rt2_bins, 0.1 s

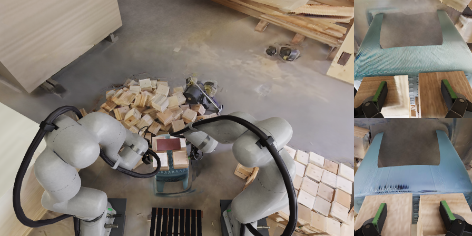R 357 -102 27, -4 42 -91, -99 -11 -1, 91. L 334 116 27, 6 -41 -91, 99 11 2, 91. Camera -180 -15 1244, 54 -1 -84, 0 -100 2

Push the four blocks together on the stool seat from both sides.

0 128 128 128 128 128 128 0 128 128 128 128 128 128 0
